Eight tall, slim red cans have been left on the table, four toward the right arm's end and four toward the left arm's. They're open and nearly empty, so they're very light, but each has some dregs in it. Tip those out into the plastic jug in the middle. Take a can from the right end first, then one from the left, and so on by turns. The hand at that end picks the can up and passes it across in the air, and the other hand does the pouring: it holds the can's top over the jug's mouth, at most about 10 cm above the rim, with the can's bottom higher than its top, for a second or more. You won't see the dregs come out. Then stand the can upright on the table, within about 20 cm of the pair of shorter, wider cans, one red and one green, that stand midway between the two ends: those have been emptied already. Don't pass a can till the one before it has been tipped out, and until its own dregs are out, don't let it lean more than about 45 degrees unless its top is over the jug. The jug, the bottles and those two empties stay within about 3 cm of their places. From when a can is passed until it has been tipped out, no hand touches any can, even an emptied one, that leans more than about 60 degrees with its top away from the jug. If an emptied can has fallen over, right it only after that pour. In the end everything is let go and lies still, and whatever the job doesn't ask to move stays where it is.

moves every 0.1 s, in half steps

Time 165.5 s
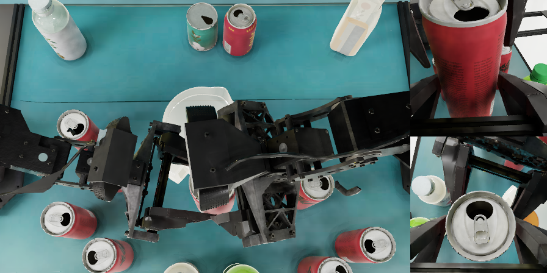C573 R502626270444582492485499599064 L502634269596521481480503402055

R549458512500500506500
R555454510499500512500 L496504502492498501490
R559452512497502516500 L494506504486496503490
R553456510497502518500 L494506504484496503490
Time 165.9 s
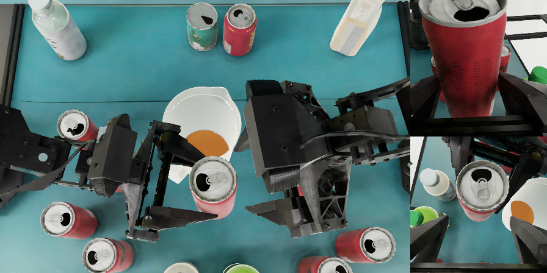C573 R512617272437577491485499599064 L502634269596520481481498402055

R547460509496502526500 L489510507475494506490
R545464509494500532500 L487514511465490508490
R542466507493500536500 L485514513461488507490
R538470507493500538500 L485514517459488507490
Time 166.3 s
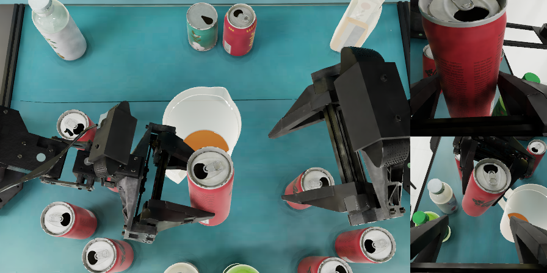C573 R519611273425565489486500599064 L501635269596519481485481403055

R530480504494500532500 L487514519459488509490
R522486504494500526500 L486512521459488509490
R510498501497500514500 L487512519461488507490
R500504500 L489510517461488507490
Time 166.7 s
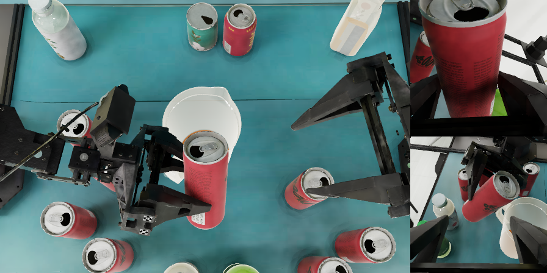C573 R524606274414550487485500599064 L499637272597519483494452412055

R494512498 L491506517459486507490
R494512498 L493506520459486507490
R494512498 L497502520459486507490
R494512498 L499500520459488507490
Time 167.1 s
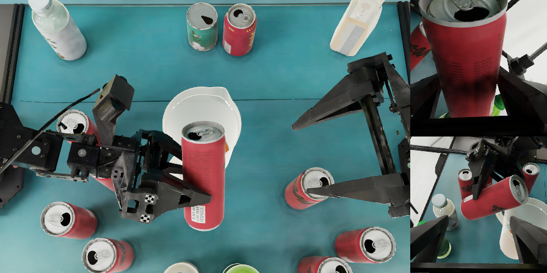C573 R524606274414550487485500599064 L499637274597518485502431428055

R494512498 L500496522461488507490
R494510498 L504490522463486507490
R496506498 L507484521466486506490
R496504498 L509480517468488504490
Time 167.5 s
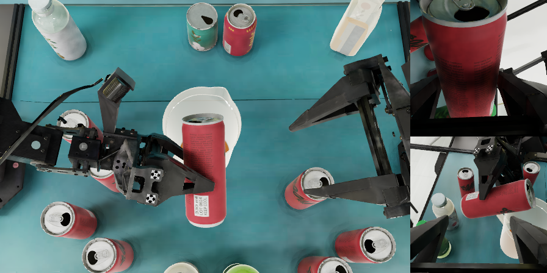C573 R524607274415550488486500599064 L499636276597519488510416447055

L509480517472490502490
L509482517476492502490
L509480515478492500490
L509480515478492500490
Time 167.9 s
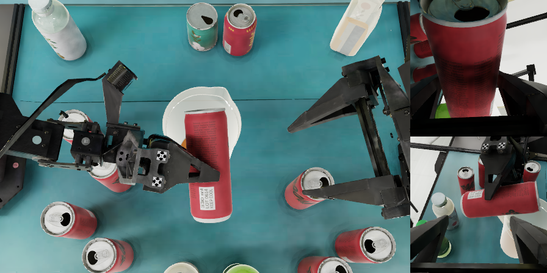C573 R523608274415551487486500599064 L501633277598519489513408462055

L507484513484494501490
L505488512450486504490
L503492508413478508490
L501494508393474510490
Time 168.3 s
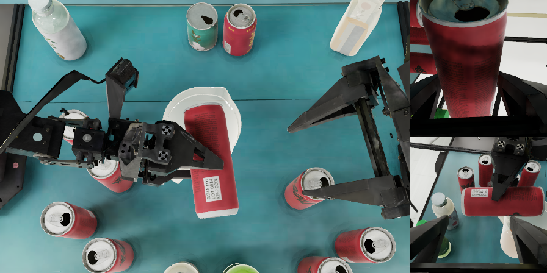C573 R523608274415551487486500599064 L501632278598519491519402502055

L502496506391476510490
L502494506433484507490
L502494506476494502490
L501496508
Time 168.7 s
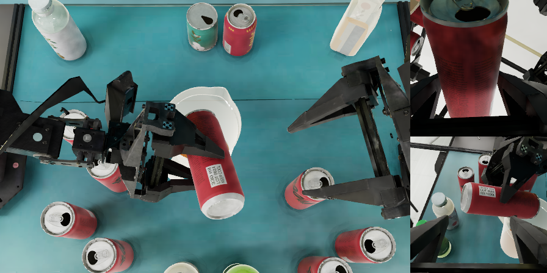C573 R523608274415551487486500599064 L501632278598519491521411540055

L501494508
L501494508
L501494508
L502494506
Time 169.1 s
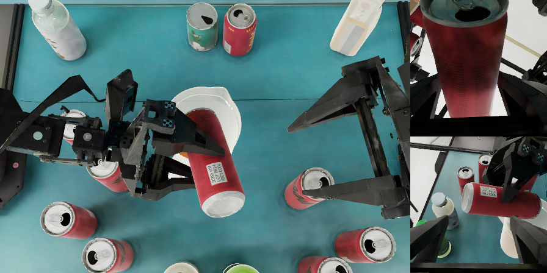C573 R523608274415551487486500599064 L501632279598519492521411540055

L500496504
hold
hold
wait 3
L500502500538508497490
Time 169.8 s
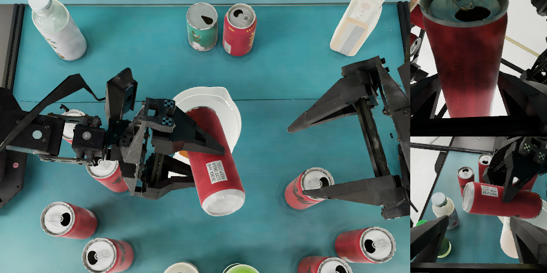C573 R523608274415551487486500599064 L501631279598519492520409537055

L500502500577516494490
L500500500605522490490
L500500498617526488490
L500496496621526487490
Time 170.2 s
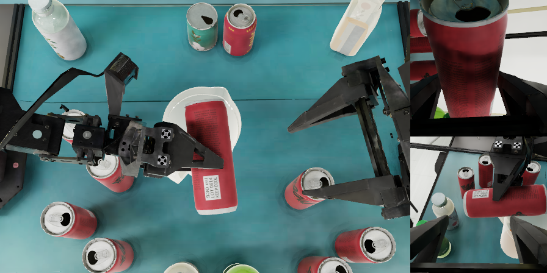C573 R523608274415551487486500599064 L501632280598519491515406470055

L500498496621528489490
L492492524583512494490
L484484551546498497490
L479482569526488498490
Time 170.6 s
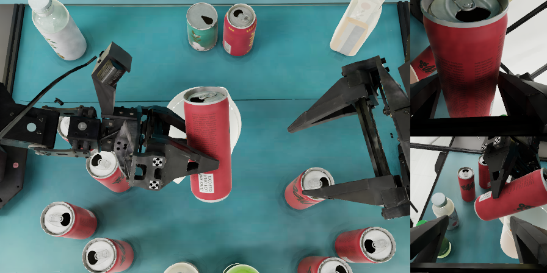C573 R523607274415551487486500599064 L500630283598519493508429430055

L476490578522486500490
L474504578522484504490
L474508582524484504490
L480512557516488505490
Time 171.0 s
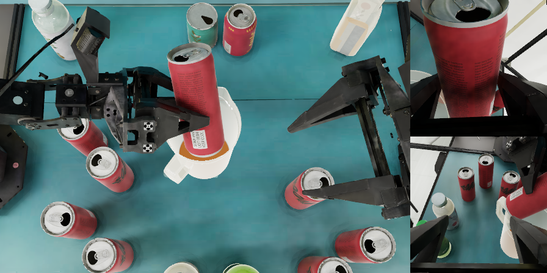C573 R523607274415551487486500599064 L497626299598517506515440421055

L478516557514488505490
L476520560518488507490
L472518578522484508490
L480518559516488507490
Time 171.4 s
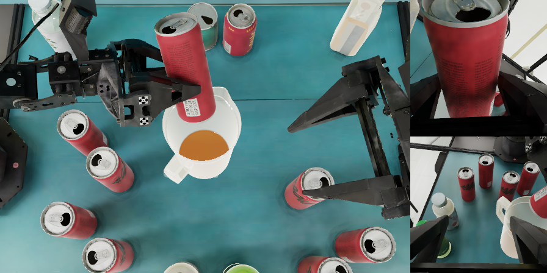C573 R523607274415551487486500599064 L493626310597518516523449417055

L480524557516488507490
L480528561517488509490
L474530576519484509490
L480526557514488507490
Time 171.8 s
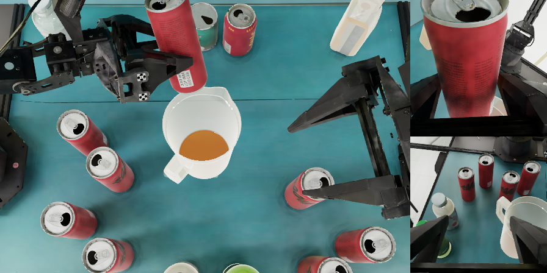C573 R523607274415551487486500599064 L490628321595518526532459415055

L482534553513488509490
L482542559517488511490
L477548574517484513490
L482542555511488511490
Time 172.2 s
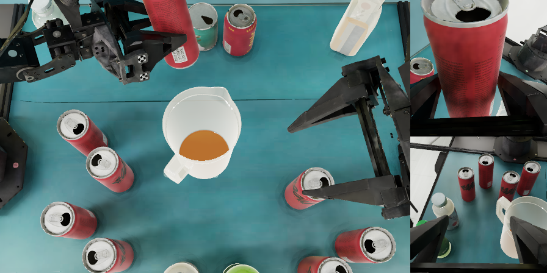C573 R523607274415551487486500599064 L487631332592518536540469414055

L482542553511490511490
L480548559513488513490
L477552573515486515490
L480544553509488513490
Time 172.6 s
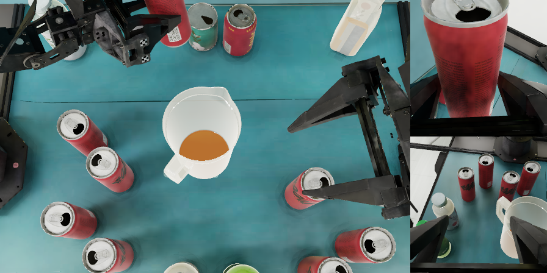C573 R523607274415551487486500599064 L484635343587520544548479415055

L482544551509490513490
L480546557511488513490
L477550573513486515490
L480540553509490511490
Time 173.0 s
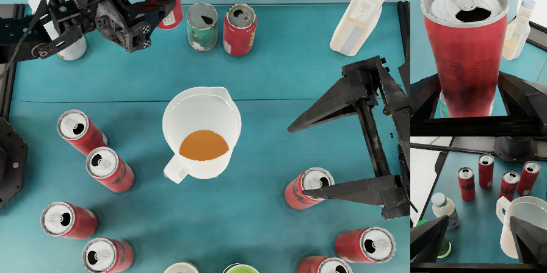C573 R523607274415551487486500599064 L480640353583521552555489417055

L482544549509490511490
L484550551511492513490
L481560563511490513490
L485546547507492511490
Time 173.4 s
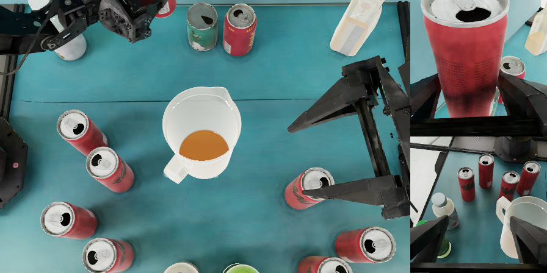C573 R523607274415551487486500599064 L477647363578523558560498420055

L490556529506494506490
L494570522504496506490
L492584522504496506490
L489570513500496506490
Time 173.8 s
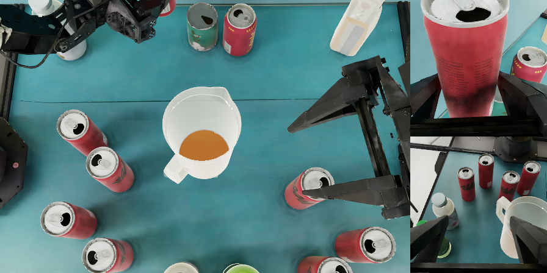C573 R523607274415551487486500599064 L477656368576522561562503422055

L490572505
L492584497
L492594493
L490576493
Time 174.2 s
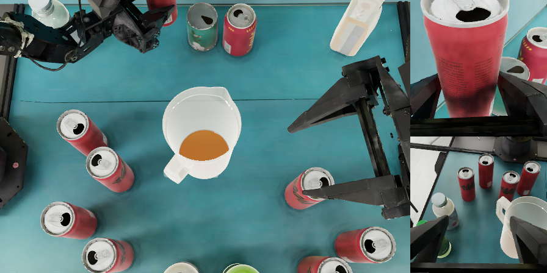C573 R523607274415551487486500599064 L477668369576522561562503422055

L490566493
L490560493
L491556491
L489550491
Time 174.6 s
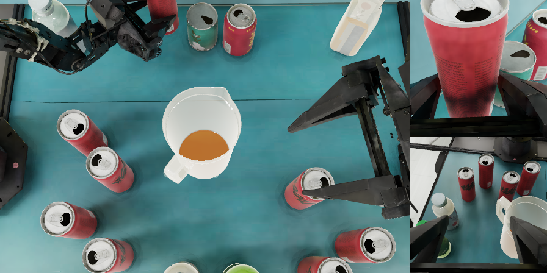C573 R523607274415551487486500599064 L477675369576522562562503422055

L489542491
L489538491
L489534491
L491532491
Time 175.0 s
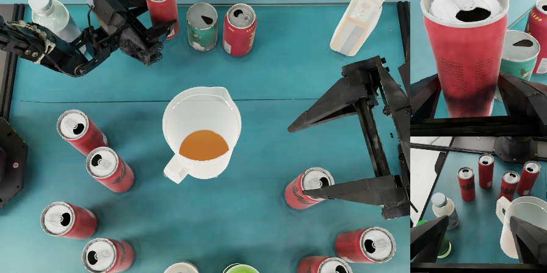C573 R523607274415551487486500599064 L477680369576522562562504422055

L490532493
L490530493
L490522493
L490516493
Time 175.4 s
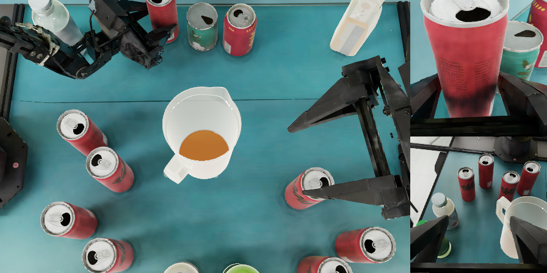C573 R523607274415551487486500599064 L477682369575523561562503422055

L492512493
L492512493
L492510493
L492510493
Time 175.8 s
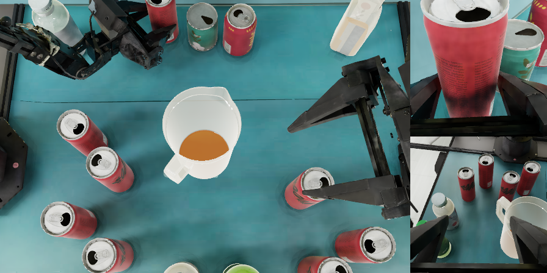C573 R523607274415551487486500599064 L477683368575523562563504422055

L492508493
L496504496
L498502498
L500500498500500500514
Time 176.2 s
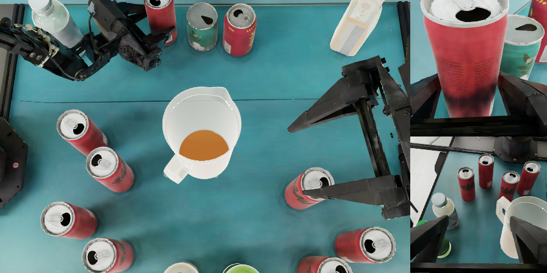C573 R523607274415551487486500599064 L476684368575524562563504422055

L500500498500500500511
L500500500500500500508
hold
hold
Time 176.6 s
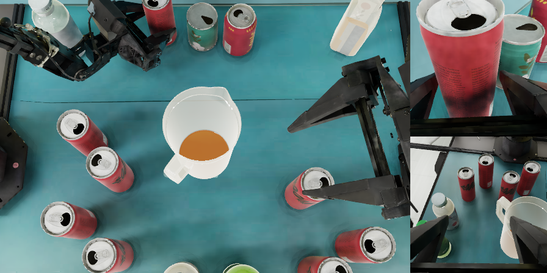C573 R523607274415551487486500599064 L476684368575524562563504422064

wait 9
L485480487496500506500
L468460474491500509500
L466432471489500513500
L470422474487500515500
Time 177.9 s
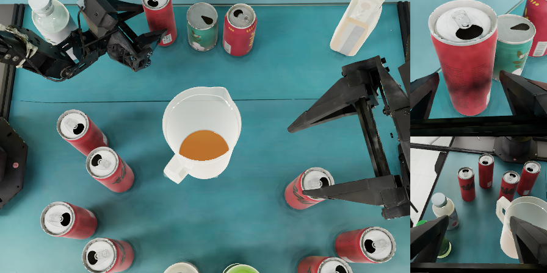C573 R523607274415551487486500599064 L471677364573533560562503422064

L474422478485500517500
L476422474485502517500
L478422472485502519500
L482420475485502517500
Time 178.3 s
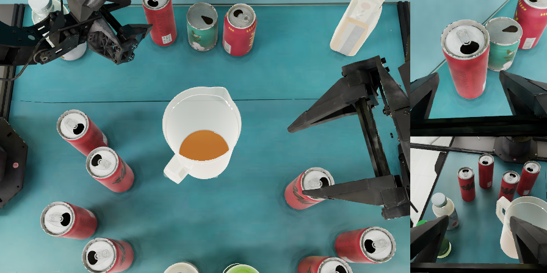C573 R523607274415551487486500599064 L466665359569547555561503421064

L479438462487504513500
L472456446491506511500
L467470435491508509500
L474486444493508508500
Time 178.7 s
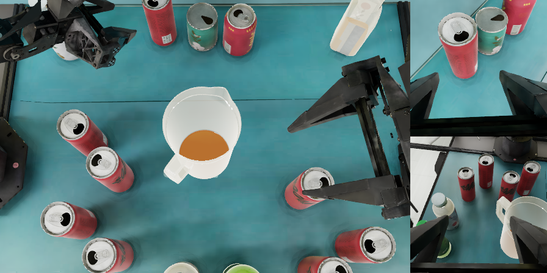C573 R523607274415551487486500599064 L460658350567555550559503419064

L472494444491508507500
L466502437491510509500
L467502435491510509500
L467504431489510509500
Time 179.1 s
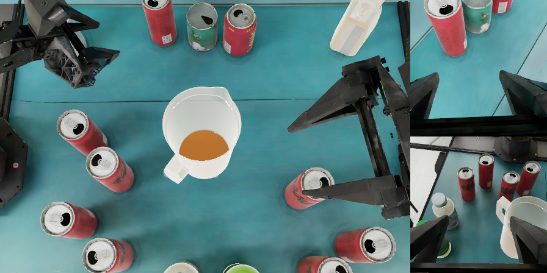C573 R523607274415551487486500599064 L454657340566560545554503416064

L465504429489512511500
L461506425489514513500
L476506450491510509500
R492522499500500506500 L476508450493512512500
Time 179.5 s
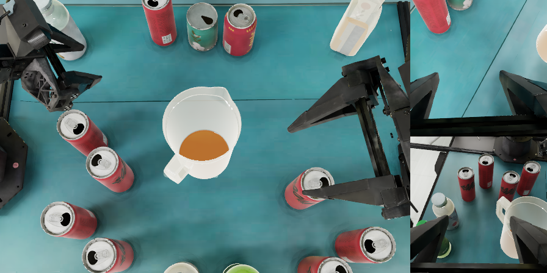C573 R523608274414550487486500599064 L448657329566565537548501412064

R484546497497500514500 L468508440491514513500
R480566497497500516500 L463506427491518517500
R488548499497500512500 L476506448493512514500
R486554499497500514500 L474506450493514514500
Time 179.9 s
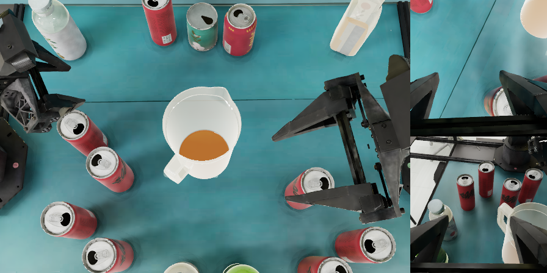C573 R520615274410542486485501599064 L442658319564571529540501408064

R482568497497500516500 L468506442493518516500
R478576496497500518500 L465508435491520517500
R484560499497500512500 L476508450493516514500
R488552499497500512500 L481506463495514512500
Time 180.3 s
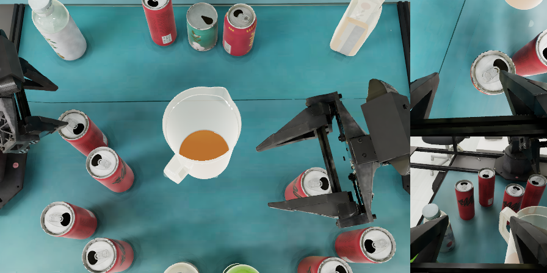C573 R516625273406532486485501599064 L437658309562576520530501405064

R490550499497500510500 L484504469495512510500
R492548499499500508500 L486506471495512510500
R494542500500500506500 L488504475497510510500
R494534500500500506500 L491504479497508510500
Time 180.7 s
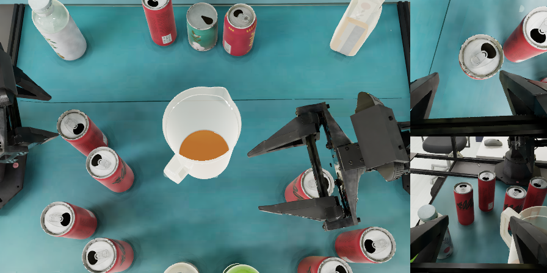C573 R514631273404526485485501599064 L434659305560579515524501403064

R496530500 L493502481497508508500
R498528500498500504500 L495500486498506506500
R500528500 L495500486498506506500
R498528500498500502500 L497500486498506506500
